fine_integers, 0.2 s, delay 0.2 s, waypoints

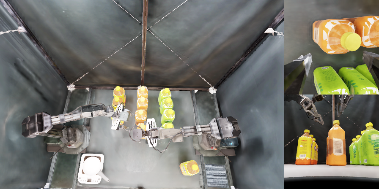R 15 -24 250, 25 32 -91, 96 7 28, 69. L 77 81 242, -7 -67 -74, 97 -20 9, 69. Camera -214 13 1251, 43 -1 -90, 1 -100 2
1507,-2394,25013,-20265,-22758,-6445,6860,7686,8055,24218,19885,15600,-6810,6860

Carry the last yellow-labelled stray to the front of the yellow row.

-539,-5266,24795,-20439,-22756,-6243,6860,5177,4576,25485,19625,15322,-6768,6860
